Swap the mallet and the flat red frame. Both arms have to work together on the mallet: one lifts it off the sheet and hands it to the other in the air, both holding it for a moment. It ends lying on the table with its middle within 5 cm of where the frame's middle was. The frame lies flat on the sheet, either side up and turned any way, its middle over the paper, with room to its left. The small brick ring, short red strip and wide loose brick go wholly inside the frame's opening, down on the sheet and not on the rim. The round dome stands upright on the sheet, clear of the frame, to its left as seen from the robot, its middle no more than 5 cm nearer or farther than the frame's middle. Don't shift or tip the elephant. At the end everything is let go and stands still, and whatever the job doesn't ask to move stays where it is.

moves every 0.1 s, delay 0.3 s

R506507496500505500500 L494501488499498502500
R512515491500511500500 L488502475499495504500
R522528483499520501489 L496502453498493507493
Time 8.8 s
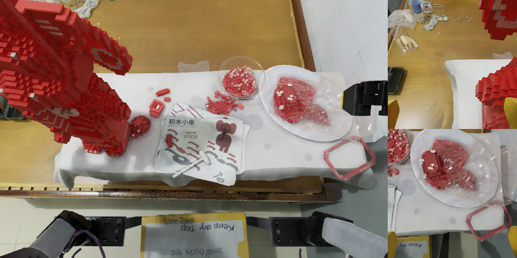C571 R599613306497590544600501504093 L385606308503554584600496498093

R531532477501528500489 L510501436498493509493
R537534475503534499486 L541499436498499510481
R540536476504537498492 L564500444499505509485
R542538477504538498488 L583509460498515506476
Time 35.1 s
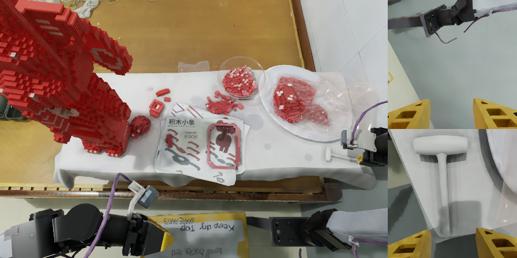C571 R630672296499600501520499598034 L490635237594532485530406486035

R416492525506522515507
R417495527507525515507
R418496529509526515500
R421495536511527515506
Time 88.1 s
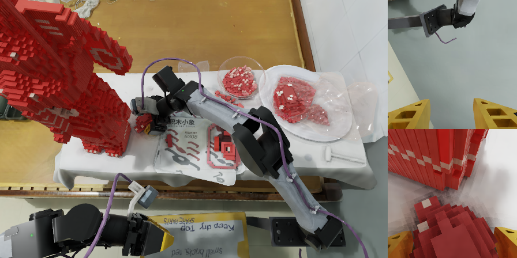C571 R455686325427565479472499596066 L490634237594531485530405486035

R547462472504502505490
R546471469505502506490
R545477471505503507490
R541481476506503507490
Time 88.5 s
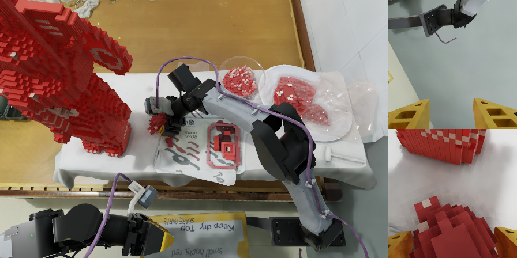C571 R470680320428567479476505597066 L490634237594531485530405486035

R538484480506503508490
R526491486506502508490
R517500490506500507490
R508502496505499506490
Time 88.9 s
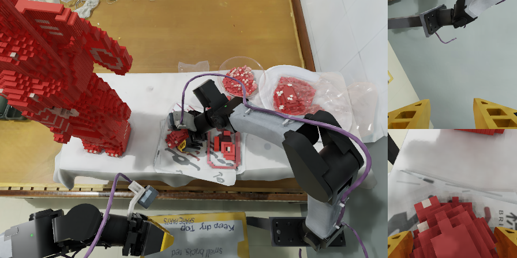C571 R486680308428567481480506598066 L490634237594531485530405486035

R503501499505499505490
R501499501504499505490
R501502500503499504490
R502502499501499502490
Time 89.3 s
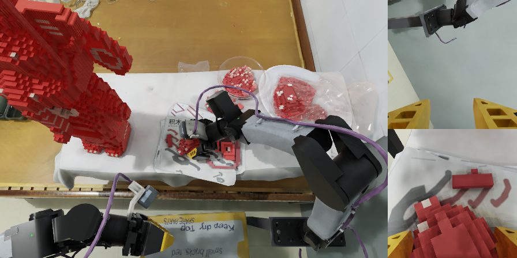C571 R493683304426565484482504598066 L490634237594531485530405486035

R503503498
R504503497
R504503497
R504502497
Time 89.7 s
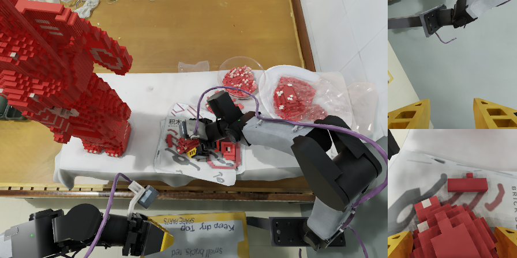C571 R492683306424563486482499598066 L490634237594531485530405486035

R504502497
R504503497
R503502497
R502501498
hold
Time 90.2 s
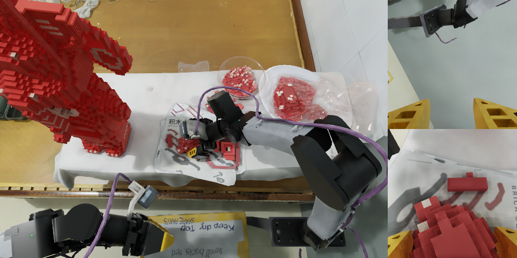C571 R492683305424563486482500598066 L490634237594531485530405486035

hold
hold
R501501499500500500520
R501501499500500500520
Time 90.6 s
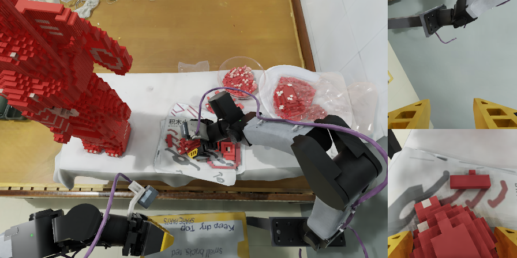C571 R492683305423563485481500598066 L490634237594531485530405486035

R500500500500500500517
hold
hold
hold
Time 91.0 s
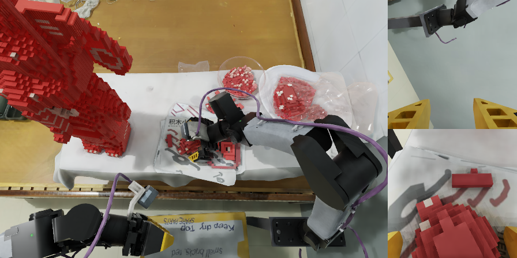C571 R493684304424563485481500598084 L490634237594531485530405486035

R500492501
R500484501
R502466501
R505448500
R515428498502502500500
R524415495503505499500
R544429484501510495500
R559450475498514490500
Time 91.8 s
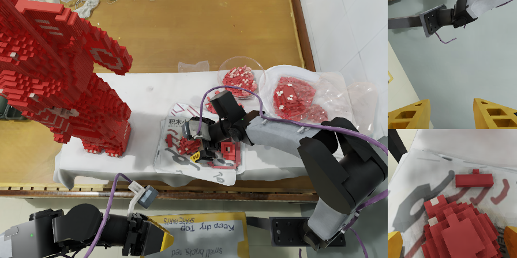C571 R494679304424563484481502598085 L490634237594531485530405486035

R573475467496519486500
R580494462493522482500
R578500463492522482500
R574498466493522483500
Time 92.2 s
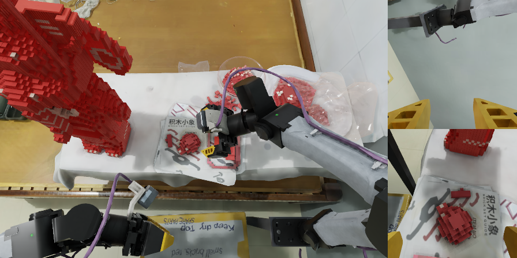C571 R506654302422562496490494599085 L490634237594531485530405486035

R559500472493518485500
R547504475493514486500
R529508481493509489500
R520510485494506491500
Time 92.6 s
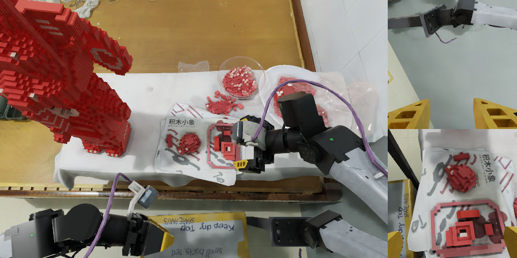C571 R529650294429570510510496599085 L490634237594531485530405486035

R513509489496504493500
R510506492497503494500
R509504493498503495500
R509503494498503495500
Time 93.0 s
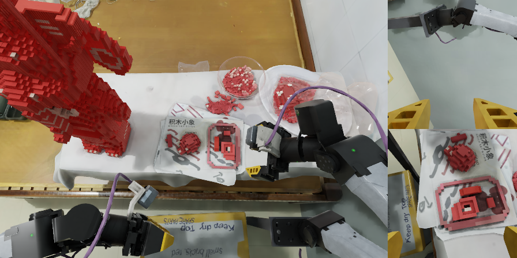C571 R537651290434575512517499599085 L490634237594531485530405486035

R507502495499502496500
R505502497499502497500
R503502498
hold
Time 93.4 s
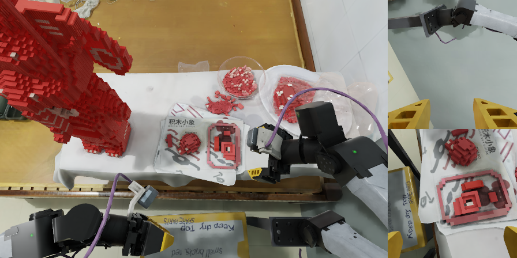C571 R539651289437577512518500598085 L490634237594531485530405486035

hold
hold
hold
hold
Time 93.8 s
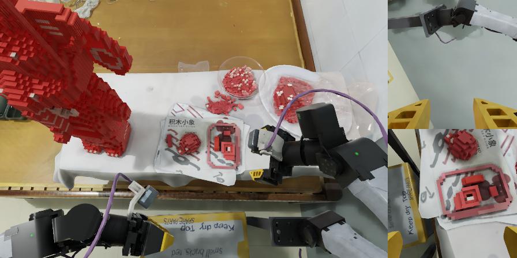C571 R540652288439578512519500598085 L490634237594531485530405486035

hold
hold
hold
hold
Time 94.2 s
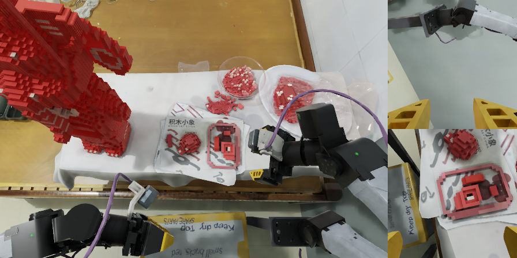C571 R540652288439578512519500598085 L490634237594531485530405486035

hold
hold
hold
hold
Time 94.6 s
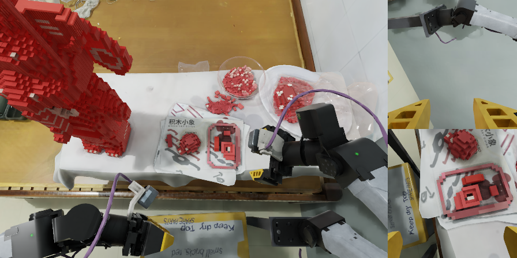C571 R540652288439578512520500598085 L490634237594531485530405486035

hold
hold
hold
hold
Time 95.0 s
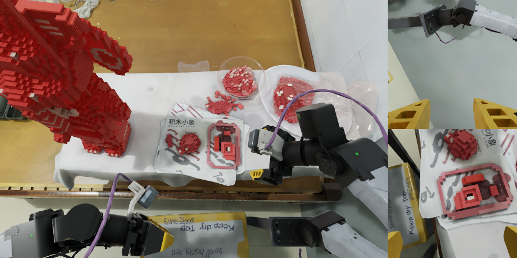C571 R540652288439578512520500598085 L490634237594531485530405486035

hold
hold
hold
hold
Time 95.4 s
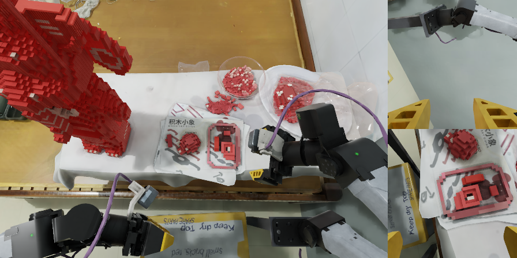C571 R540652288439578512520500598085 L490634237594531485530405486035

done
